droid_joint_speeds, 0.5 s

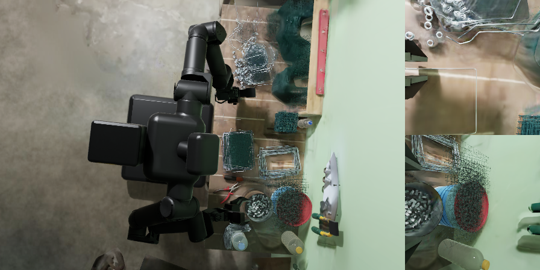R joints 42 -22 -20 -158 -41 56 -14, 317 -259 275, 82 10 -57, 12 -99 0, 85. L joints -4 71 -64 -119 91 1 51, 238 289 34, 37 6 -93, 16 -99 0, 20. Camera 47 57 2085, 1 0 -100, 99 11 1

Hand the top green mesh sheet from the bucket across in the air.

[-0.12, -0.09, -0.17, 0.09, -0.22, 0.07, -0.01, 0.24, 0.33, 0.33, -0.19, -0.23, -0.95, -0.63, -0.13, 0.72]
